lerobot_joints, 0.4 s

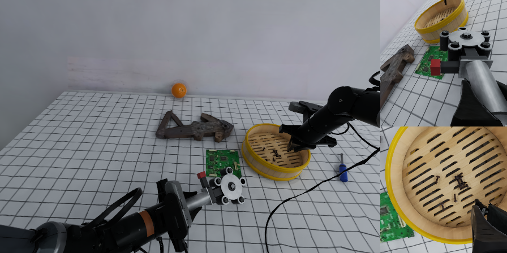R joints -4 98 -73 6 52 13, 386 -311 106, 24 0 -97, -30 -95 -7, 11. L joints -56 90 -19 -5 -43 32, 209 5 90, 54 -73 -41, -82 -36 -45, 29. Camera 23 30 512, 74 -2 -68, 1 -100 4
{"right_j1.pos": -3.9, "right_j2.pos": 98.0, "right_j3.pos": -73.3, "right_j4.pos": 5.9, "right_j5.pos": 52.3, "right_j6.pos": 12.9, "right_grip.pos": 11, "left_j1.pos": -56.0, "left_j2.pos": 90.0, "left_j3.pos": -19.4, "left_j4.pos": -5.4, "left_j5.pos": -43.3, "left_j6.pos": 32.3, "left_grip.pos": 29}

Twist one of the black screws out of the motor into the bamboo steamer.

{"right_j1.pos": -3.7, "right_j2.pos": 101.1, "right_j3.pos": -68.4, "right_j4.pos": 6.3, "right_j5.pos": 44.2, "right_j6.pos": 12.5, "right_grip.pos": 26, "left_j1.pos": -56.0, "left_j2.pos": 90.0, "left_j3.pos": -19.4, "left_j4.pos": -5.4, "left_j5.pos": -43.3, "left_j6.pos": 32.3, "left_grip.pos": 0}
